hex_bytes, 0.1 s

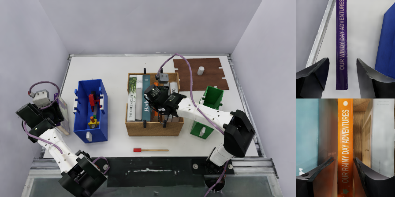R 45 787 471, -7 63 78, 99 10 0, 28. L -447 781 377, -25 58 77, 95 0 31, 49. Camera 944, 0 86 51, 100 0 0

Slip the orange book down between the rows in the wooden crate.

80580480B7EF8088158828037FB86D8008008006ED
